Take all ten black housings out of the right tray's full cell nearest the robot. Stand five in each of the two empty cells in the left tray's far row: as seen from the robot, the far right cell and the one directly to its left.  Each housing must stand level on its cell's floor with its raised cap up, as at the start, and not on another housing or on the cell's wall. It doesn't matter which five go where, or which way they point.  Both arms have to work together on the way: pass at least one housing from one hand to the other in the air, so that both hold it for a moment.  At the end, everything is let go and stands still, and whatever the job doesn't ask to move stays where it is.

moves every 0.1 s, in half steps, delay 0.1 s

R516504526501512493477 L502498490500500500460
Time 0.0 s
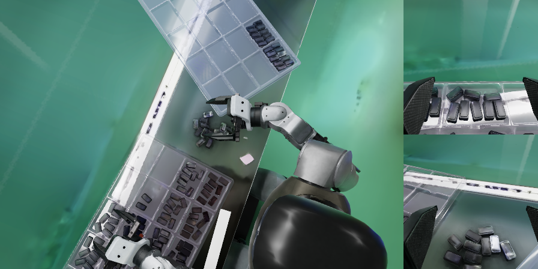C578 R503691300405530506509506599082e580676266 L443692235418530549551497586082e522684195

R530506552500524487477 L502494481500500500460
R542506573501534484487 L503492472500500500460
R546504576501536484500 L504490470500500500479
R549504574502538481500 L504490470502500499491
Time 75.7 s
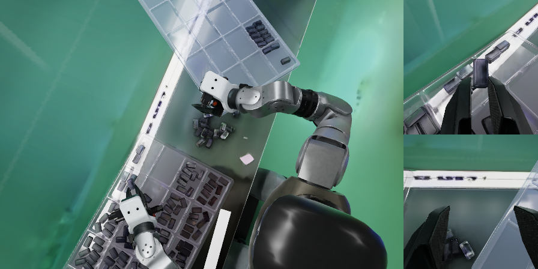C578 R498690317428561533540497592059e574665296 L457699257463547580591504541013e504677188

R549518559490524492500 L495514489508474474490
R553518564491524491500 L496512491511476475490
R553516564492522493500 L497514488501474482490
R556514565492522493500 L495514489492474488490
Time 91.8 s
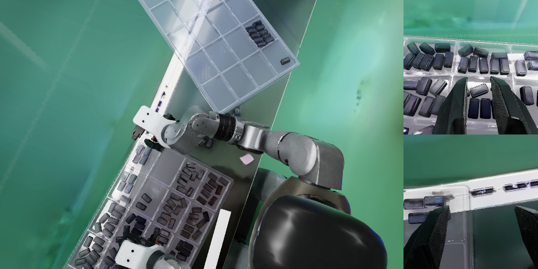C578 R468703298451582530551499586060e532673286 L454695228424555535541500591019e520683189

R533494562502510504500
R537492562500510504500
R538492560498510505500
R540492559498510505500
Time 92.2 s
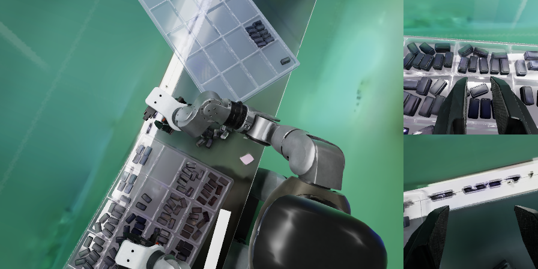C578 R476703311454581536558497581060e539672292 L454695228424555535541500591019e520683189

R540490559498512505500
R544490559498512505500
R548492557498512505500
R550492556500512504500
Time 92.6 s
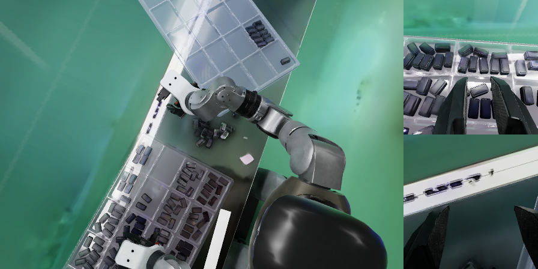C578 R484702321455580539563497577060e545672296 L454695228424555535541500591020e520683189

R551490554501512506500
R553490553498512505500
R555490552498512505500
R556490551498512505500
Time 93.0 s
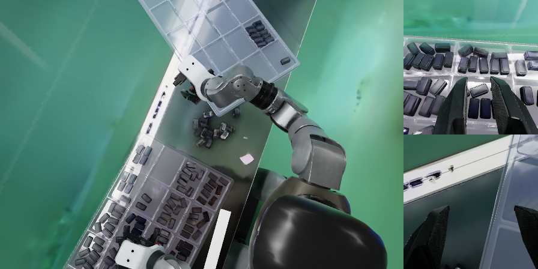C578 R494702330458580543569497573060e553670298 L454695228424555535541500591020e520683189

R562492549498514505500
R564490550500514504500
R564490548500514504500
R565488545502514504500
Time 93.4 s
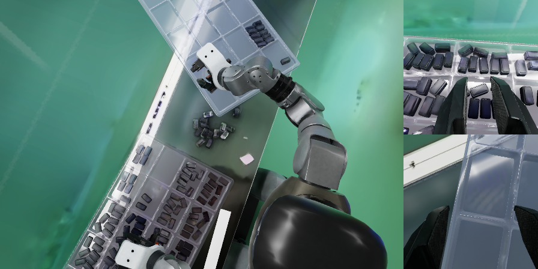C578 R507702339461581545574498567060e562667300 L454695228424555535541500591019e520683189

R568490544502516504500
R573490544502516504500
R575488543502516504500
R575488538501516502500
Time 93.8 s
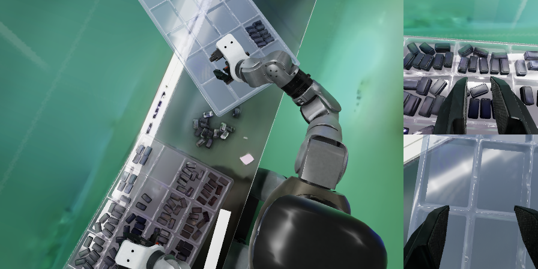C578 R517703344464581547579499562060e569665299 L454695228424555535541500591019e520683189

R578490535501516502500
R579492534501516502500
R583494532503516501500
R582494531503516501500
